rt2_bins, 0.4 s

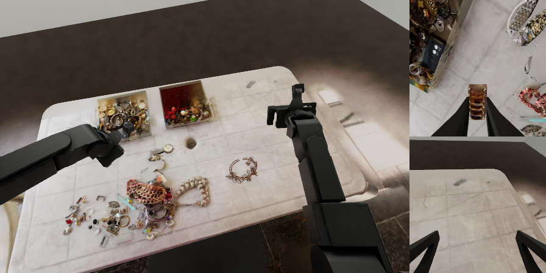R 616 -271 150, 86 -9 -50, -2 -99 15, 99. L 480 313 83, 23 3 -97, -70 -68 -19, 20. Base. Camera 217 27 650, 50 -2 -87, -2 -100 1

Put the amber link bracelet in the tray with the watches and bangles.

0 128 128 128 128 128 128 2 165 135 126 127 120 144 218 128 128 128
